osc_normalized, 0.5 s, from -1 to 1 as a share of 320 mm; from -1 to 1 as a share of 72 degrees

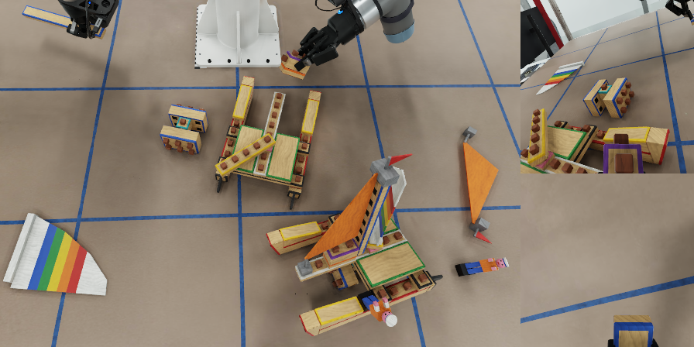R 75 -406 105, -30 -13 -95, 90 -36 -24, 31. L 246 150 153, 36 -79 -49, -91 -19 -37, 32. Camera 851 -9 816, -41 6 -91, 5 100 5

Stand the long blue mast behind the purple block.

[0.389, 0.250, 0.080, 0.142, 0.120, -0.520, 0.99, -0.012, -0.063, -0.003, -0.022, -0.028, -0.010, 0.99]
